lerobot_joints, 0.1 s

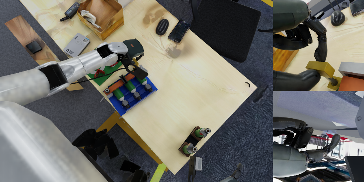R joints 19 11 -9 -118 88 4 -7, 323 -330 174, 55 -15 -82, 81 -14 57, 97, tips 24 51 126, -1 198 134, -23 94 76, -48 99 82, -69 120 74. L joints -34 13 -26 -52 -66 -23 -4, 489 234 63, 0 0 -100, -97 23 0, 9, tips 20 -67 81, 8 -126 132, -18 -102 65, -33 -120 76, -54 -128 64. Camera 180 -41 901, 23 20 -95, 66 -75 0
{"right_j1.pos": 19.2, "right_j2.pos": 10.6, "right_j3.pos": -9.1, "right_j4.pos": -117.5, "right_j5.pos": 88.5, "right_j6.pos": 3.9, "right_j7.pos": -6.7, "right_grip.pos": 100, "right_thumb_x.pos": 23.6, "right_thumb_y.pos": 51.0, "right_thumb_z.pos": 126.3, "right_index_x.pos": -0.6, "right_index_y.pos": 198.4, "right_index_z.pos": 133.8, "right_middle_x.pos": -22.6, "right_middle_y.pos": 94.1, "right_middle_z.pos": 76.0, "right_ring_x.pos": -47.5, "right_ring_y.pos": 98.8, "right_ring_z.pos": 82.4, "right_little_x.pos": -69.0, "right_little_y.pos": 120.5, "right_little_z.pos": 74.2, "left_j1.pos": -34.0, "left_j2.pos": 13.2, "left_j3.pos": -26.0, "left_j4.pos": -52.0, "left_j5.pos": -65.9, "left_j6.pos": -23.4, "left_j7.pos": -4.4, "left_grip.pos": 7, "left_thumb_x.pos": 20.3, "left_thumb_y.pos": -66.8, "left_thumb_z.pos": 81.2, "left_index_x.pos": 7.9, "left_index_y.pos": -125.6, "left_index_z.pos": 132.4, "left_middle_x.pos": -17.9, "left_middle_y.pos": -101.5, "left_middle_z.pos": 65.4, "left_ring_x.pos": -32.9, "left_ring_y.pos": -120.0, "left_ring_z.pos": 75.8, "left_little_x.pos": -54.1, "left_little_y.pos": -128.1, "left_little_z.pos": 63.9}

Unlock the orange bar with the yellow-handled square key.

{"right_j1.pos": 19.2, "right_j2.pos": 10.6, "right_j3.pos": -9.1, "right_j4.pos": -117.5, "right_j5.pos": 88.5, "right_j6.pos": 3.9, "right_j7.pos": -6.7, "right_grip.pos": 100, "right_thumb_x.pos": 23.6, "right_thumb_y.pos": 51.0, "right_thumb_z.pos": 126.3, "right_index_x.pos": -0.6, "right_index_y.pos": 198.4, "right_index_z.pos": 133.7, "right_middle_x.pos": -22.6, "right_middle_y.pos": 94.1, "right_middle_z.pos": 76.0, "right_ring_x.pos": -47.5, "right_ring_y.pos": 98.8, "right_ring_z.pos": 82.4, "right_little_x.pos": -69.0, "right_little_y.pos": 120.5, "right_little_z.pos": 74.2, "left_j1.pos": -33.8, "left_j2.pos": 13.6, "left_j3.pos": -25.8, "left_j4.pos": -54.4, "left_j5.pos": -65.6, "left_j6.pos": -25.4, "left_j7.pos": -3.9, "left_grip.pos": 0, "left_thumb_x.pos": 20.3, "left_thumb_y.pos": -66.7, "left_thumb_z.pos": 81.1, "left_index_x.pos": 7.9, "left_index_y.pos": -125.7, "left_index_z.pos": 132.5, "left_middle_x.pos": -17.9, "left_middle_y.pos": -101.5, "left_middle_z.pos": 65.4, "left_ring_x.pos": -32.9, "left_ring_y.pos": -120.0, "left_ring_z.pos": 75.8, "left_little_x.pos": -54.1, "left_little_y.pos": -128.1, "left_little_z.pos": 63.9}
